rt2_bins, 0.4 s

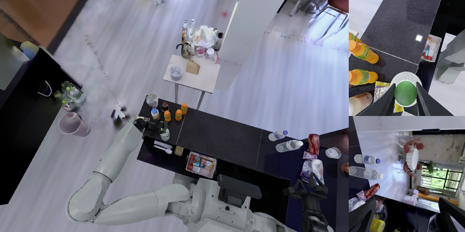R 274 -319 484, 94 0 -35, 35 0 94, 89. L 340 405 257, 22 -60 -77, -94 -35 0, 28. Camera 117 264 1340, 29 9 -95, 30 -95 0

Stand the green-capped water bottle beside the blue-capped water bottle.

0 128 128 128 128 128 128 2 139 89 130 128 128 127 255
